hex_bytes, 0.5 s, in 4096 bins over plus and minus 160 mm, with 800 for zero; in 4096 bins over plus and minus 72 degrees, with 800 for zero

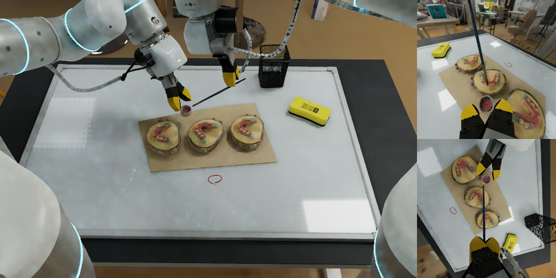R 60 638 703, 20 98 -7, 30 0 95, 3. L -62 764 751, 50 76 -41, -63 0 -78, 30. Camera 838, 0 77 64, 100 0 0

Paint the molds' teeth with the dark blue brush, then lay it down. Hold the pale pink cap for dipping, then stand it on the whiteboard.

8D08408B0800800800FFF7F88037FA8048027FFFFF
